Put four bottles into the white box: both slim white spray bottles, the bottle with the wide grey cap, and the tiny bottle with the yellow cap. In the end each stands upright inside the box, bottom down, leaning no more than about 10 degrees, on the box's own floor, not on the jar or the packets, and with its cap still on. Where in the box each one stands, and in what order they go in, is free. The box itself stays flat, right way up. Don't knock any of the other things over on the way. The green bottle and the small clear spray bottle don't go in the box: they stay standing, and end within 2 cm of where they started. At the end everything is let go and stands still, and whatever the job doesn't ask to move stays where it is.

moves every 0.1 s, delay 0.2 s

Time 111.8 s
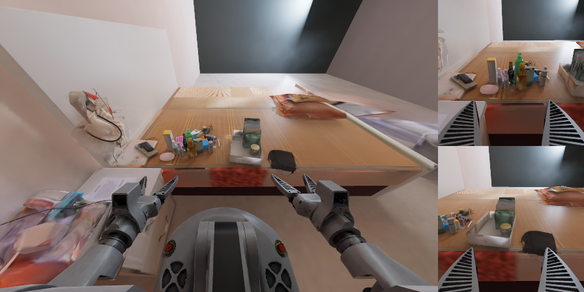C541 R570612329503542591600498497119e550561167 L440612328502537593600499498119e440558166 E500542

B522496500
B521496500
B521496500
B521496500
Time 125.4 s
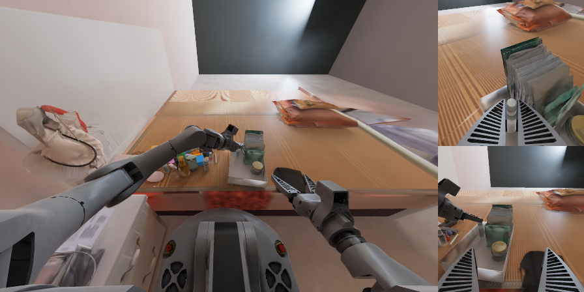C541 R573608329502542591600498499119e556557166 L537630403552561560576498435018e425567302 E500542

L500507499
L500504499500501500516
L500503499500501500516
L499501501500500500511
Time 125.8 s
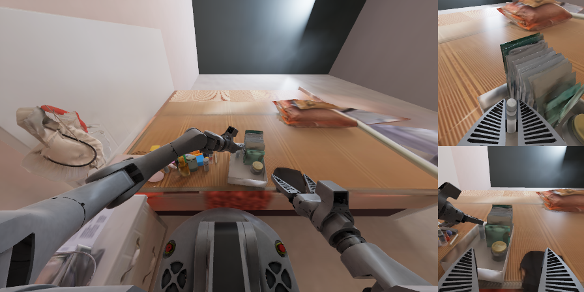C541 R573608329502542591600498499119e556557166 L537632403553561559576498435027e426567302 E500542

hold
hold
hold
hold
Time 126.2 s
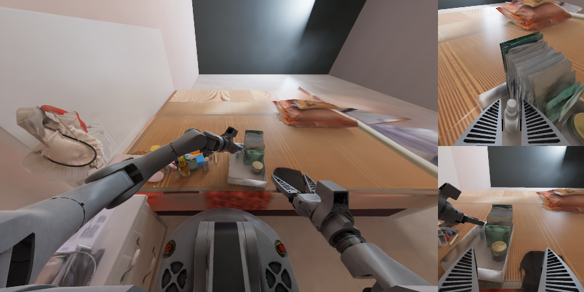C541 R573608329502542591600498499119e556557166 L537632403553561559576498435032e424567301 E500542

L493489492
L485478483
L482468477
L481464476e480501486
L486465481e487501490
L491473482
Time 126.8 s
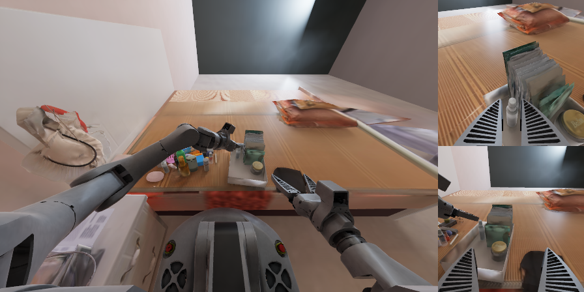C541 R573608329502542591600498499119e556557166 L530618397553560560576498435032e418566298 E500542

L496485489
L499496496
L500500497
L500500498
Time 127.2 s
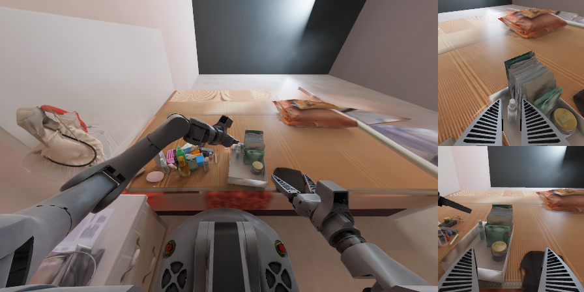C541 R573608329502542591600498499119e556557166 L528611393553561559576498435032e415566296 E500542

L500500498
L501500498
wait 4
L487498492500499500500
L474497485500497500500
L466502481500496501500
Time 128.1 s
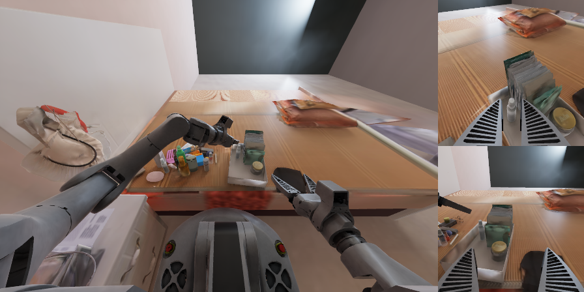C541 R573608329502542591600498499119e556557166 L527609392553560560576498435032e413566294 E500542

L467503480499496501500
L467503480499496501500
L480504487
L480504487500497501500
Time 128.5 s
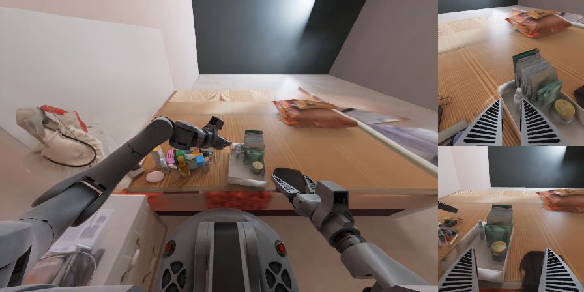C541 R573608329502542591600498499119e556557166 L514608385549560563580498440032e405566286 E500542

L473499485500496500500e478490478
L468500480499496500500e475487472
L478501489
L480504488500497501500
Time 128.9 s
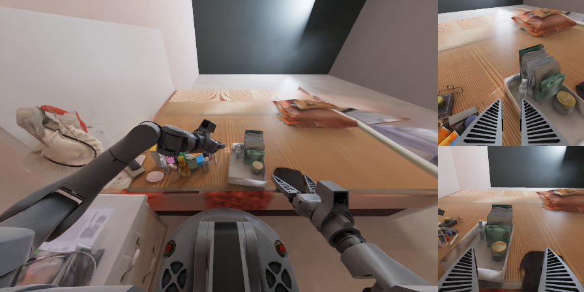C541 R573608329502542591600498499119e556557166 L504607379546560565582498443032e398564278 E500542

L473499485500496500500
L468501480499496500500
L480505486
L481506485499498501500
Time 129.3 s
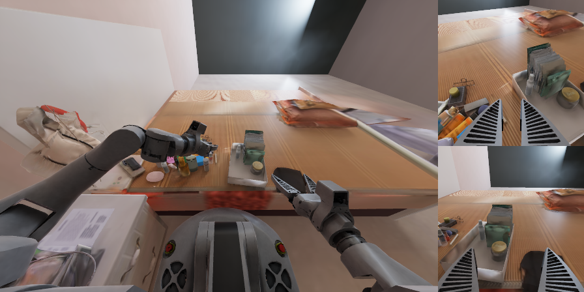C541 R573608329502542591600498499119e556557166 L494605374543560568585499447032e392560268 E500542

L474499484500496500500
L469503478499496500500
L482508483
L482512483497498500500e495497476
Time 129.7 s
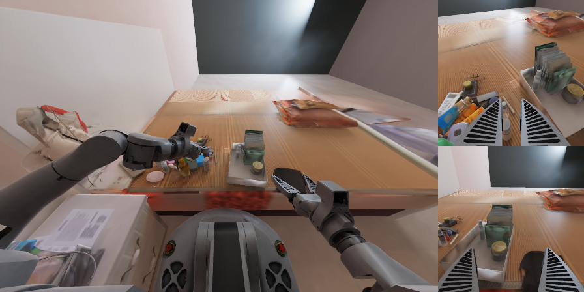C541 R573608329502542591600498499119e556557166 L483604368539560570588499452032e386553256 E500542

L473502485499497500500e496500466
L469509478497496500500
L482513483497498500500
L481513486497498500500
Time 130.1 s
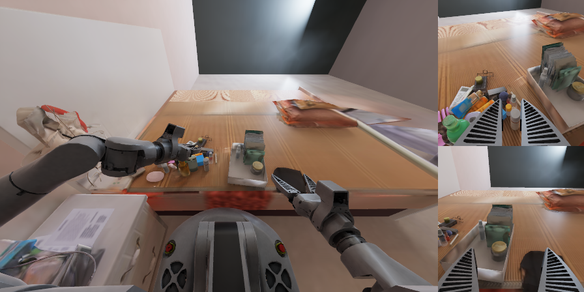C541 R573608329502542591600498499119e556557166 L473603364536560572590499456032e384551244 E500542

L470504491499496501500
L465507488499496500500
L480507490
L479510491498497500500
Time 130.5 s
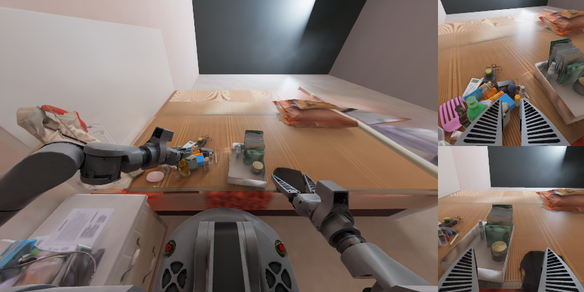C541 R573608329502542591600498499119e556557166 L463602361533560573591499459032e384552234 E500542

L470504496499496500500
L464506495499495500500
L476507496499497500500
L477511497499497500500
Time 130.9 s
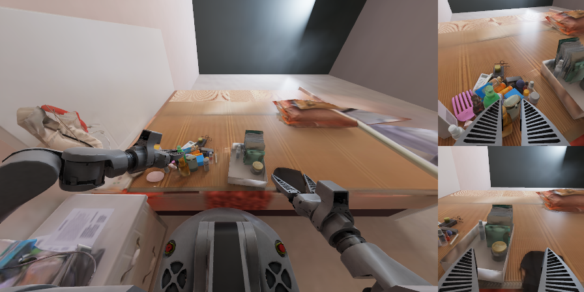C541 R573608329502542591600498499119e556557166 L452603359530560574593499463032e386555225 E500542

L468513499499496500500
L463516497499495500500
L466521497499494500505
L469525498500494500505
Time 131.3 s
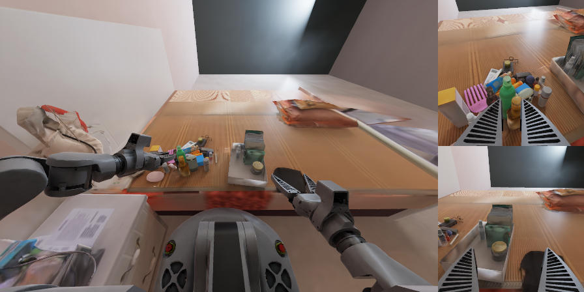C541 R573608329502542591600498499119e556557166 L440608358526561575595499468033e388556217 E500542

L471527499500495500500
L473529498499495499505
L476528498499496500505
L480524499500497500500
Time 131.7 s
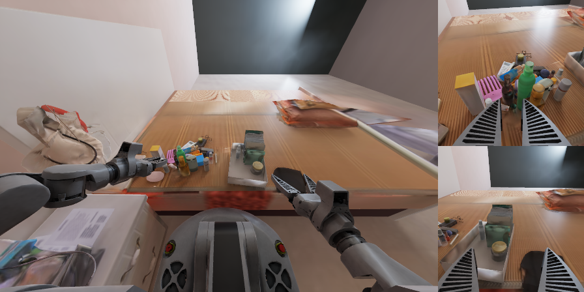C541 R573608329502542591600498499119e556557166 L429618357521561576597499475038e389557211 E500542

L484520499500497500500
L489512499
L491510500
L491510500500498500500
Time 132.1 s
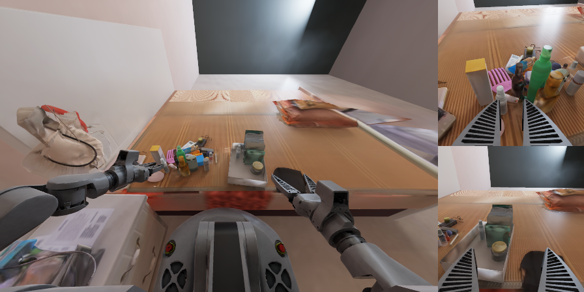C541 R573608329502542591600498499119e556557166 L424624357519561577597498477039e390557210 E500542

L491511500
L492509500
L493507500
L494506500500499500500
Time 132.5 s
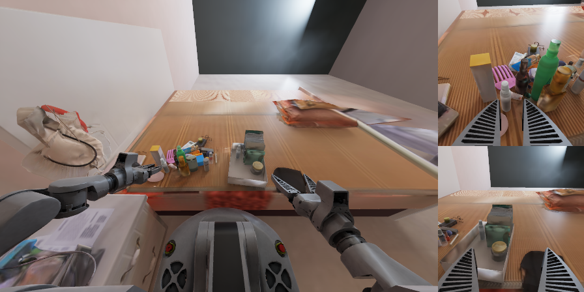C541 R573608329502542591600498499119e556557166 L421627357518561577598498479039e391558209 E500542

L495506500
L495506500
L495506500500499501500
L495506500
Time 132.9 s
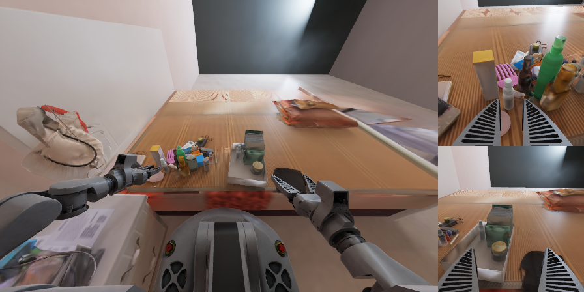C541 R573608329502542591600498499119e556557166 L420629357517561577598498480039e391558209 E500542

L496503500
L498502500
L499502500
L498501500
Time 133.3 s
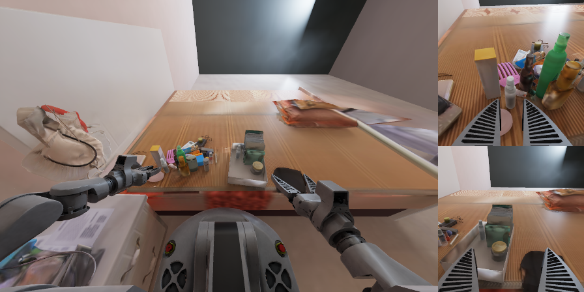C541 R573608329502542591600498499119e556557166 L419630357517561577598498481039e391558209 E500542

L498501500
hold
hold
hold
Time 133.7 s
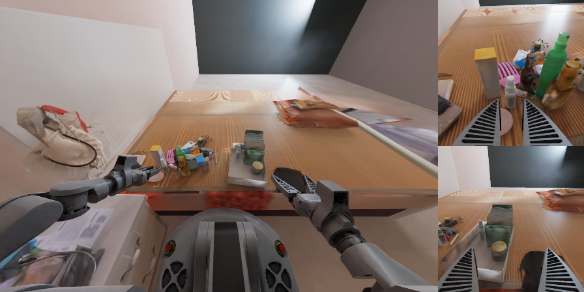C541 R573608329502542591600498499119e556557166 L419630357516561577598499481039e391559210 E500542

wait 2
L502510512
L503520523
L499508522
L498505524
L502514527
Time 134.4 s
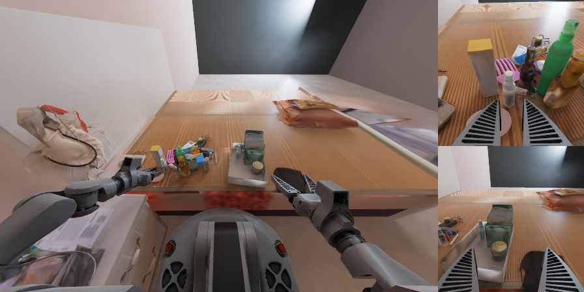C541 R573608329502542591600498499119e556557166 L420636362517562577598498480039e390561215 E500542

L499507522
L498501521
L501507520
L499503517
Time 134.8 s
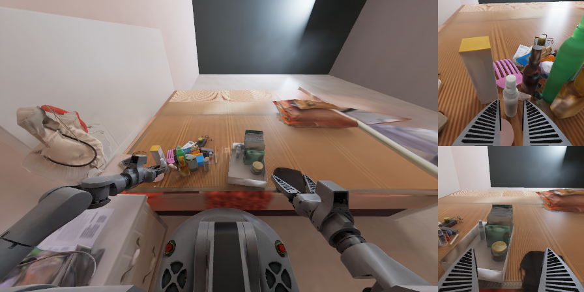C541 R573608329502542591600498499119e556557166 L421643369517562577598498480039e390564223 E500542

L498498513
L499498507501500500495
L499497504501500500495
L499497503501500500490
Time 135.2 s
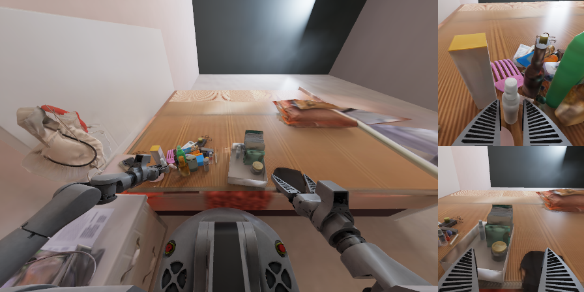C541 R573608329502542591600498499119e556557166 L421645372517562577598498480038e390566226 E500542

L499498502501500500490
L499498502500500500490
L500499501500499500490
L500499501500499500490
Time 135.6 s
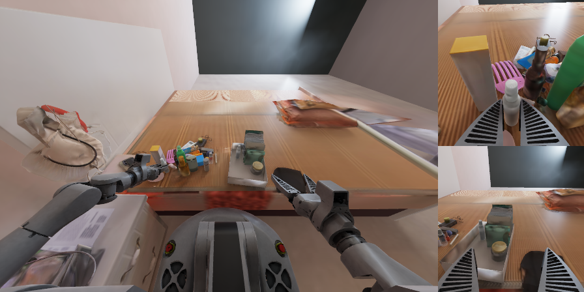C541 R573608329502542591600498499119e556557166 L420644373516561578598499481027e390566227 E500542

L502499501500500500490
L502499500500500500505
L502499500
L504485500
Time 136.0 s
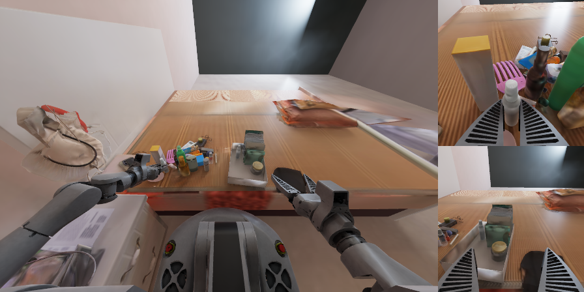C541 R573608329502542591600498499119e556557166 L420644373516561578598499481026e390566227 E500542

L506471500
L513461500
L519460498
L519463499e502505502
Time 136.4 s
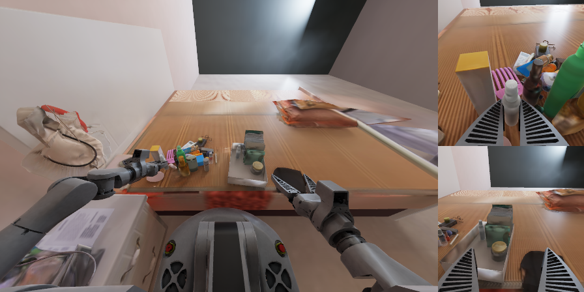C541 R573608329502542591600498499119e556557166 L424632373516561578598498482026e390565227 E500542

L516468501e503508504
L509481502
L501492502
L498498501
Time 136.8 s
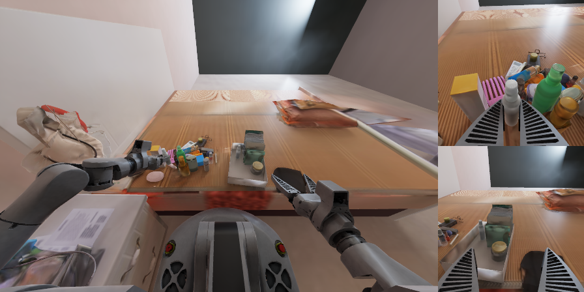C541 R573608329502542591600498499119e556557166 L430622373516561577598498481026e390566227 E500542

hold
hold
L505497486
L510496472
L512503471
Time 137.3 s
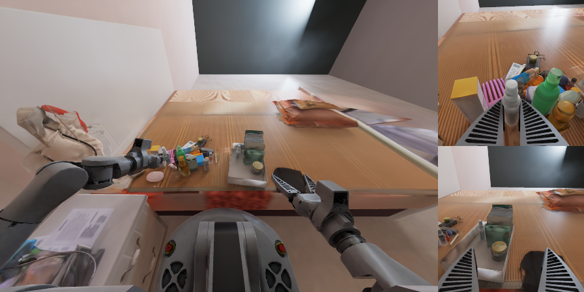C541 R573608329502542591600498499119e556557166 L430620372515560578598499481026e390566225 E500542

L513504470
L514501467
L517501463
L511503475
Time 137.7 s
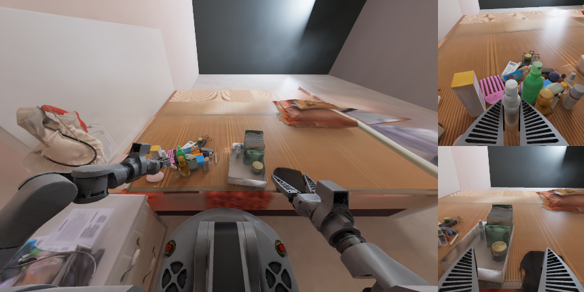C541 R573608329502542591600498499119e556557166 L435619361516560578598499481026e392566217 E500542

L516503481
L524500481
L532500478
L521500486
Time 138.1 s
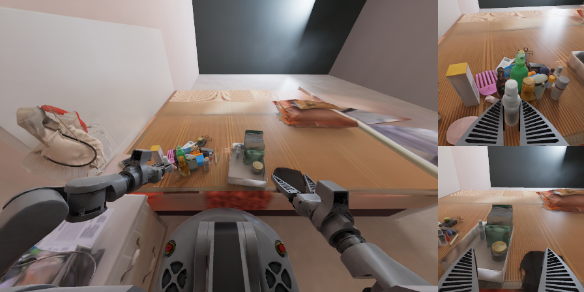C541 R573608329502542591600498499119e556557166 L442619352515561578598499481026e395567210 E500542

L523501494
L531502498
L537497502
L523495503
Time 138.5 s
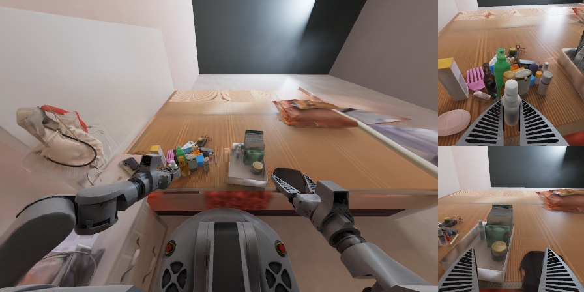C541 R573608329502542591600498499119e556557166 L454620347516562577598498481026e397571211 E500542

L522494507
L530498509
L535495513
L521495511
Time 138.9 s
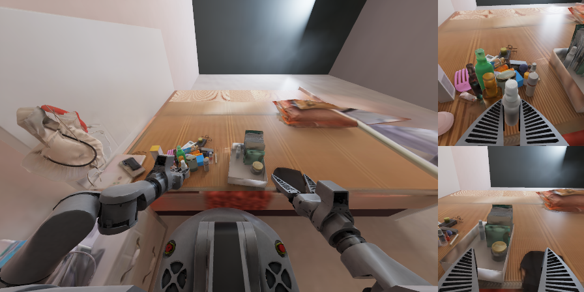C541 R573608329502542591600498499119e556557166 L466620348516562577598498481026e400579220 E500542

L520495514
L527500515
L531496520
L520495515
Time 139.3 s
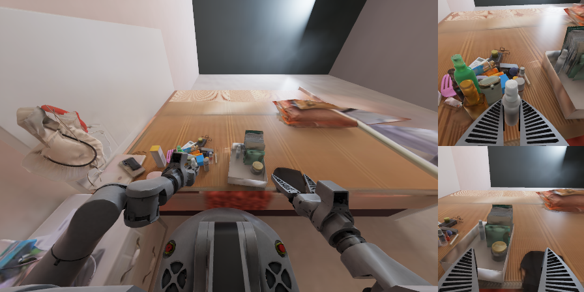C541 R573608329502542591600498499119e556557166 L477620352516562577598499481026e408588231 E500542

L520496517e538524515
L525500519e547525518
L531498521e549521522
L521497515
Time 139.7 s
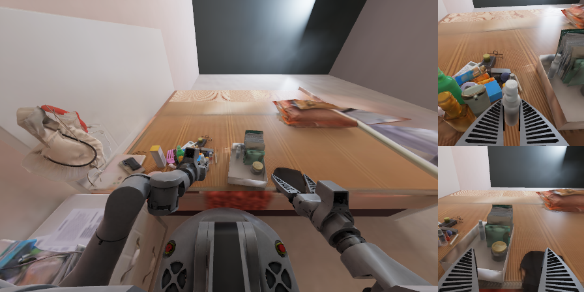C541 R573608329502542591600498499119e556557166 L487620359516561577598499481026e422598239 E500542

L521498515
L526500518
L531499521
L520498515
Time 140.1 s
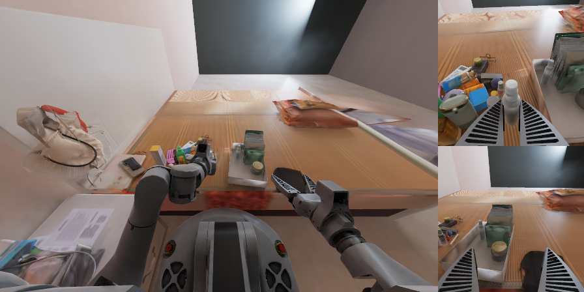C541 R573608329502542591600498499119e556557166 L497619365516561577598499481026e436603247 E500542

L519499515
L525500518
L530499521e532499518
L520498515e526500509
